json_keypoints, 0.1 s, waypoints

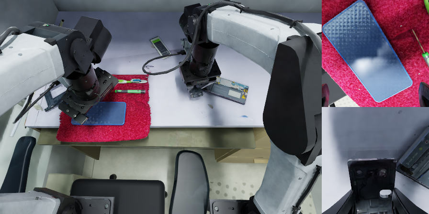R 359 -98 51, -4 0 -100, 24 -97 -1, 38. L 272 184 101, 8 14 -99, 85 -52 -1, 92. Camera 55 -3 569, 41 2 -91, 2 -100 -1
{"right": {"points": [363.3, -97.5, 171.0, 351.7, -69.6, 51.3, 365.4, -126.0, 50.9]}, "left": {"points": [262.4, 167.0, 219.8, 319.7, 154.9, 101.0, 224.0, 213.5, 101.8]}}

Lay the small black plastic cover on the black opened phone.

{"right": {"points": [379.1, -134.8, 182.5, 379.3, -109.9, 62.7, 375.4, -157.8, 62.4]}, "left": {"points": [263.4, 167.3, 220.5, 319.7, 155.2, 101.1, 223.8, 213.6, 102.9]}}
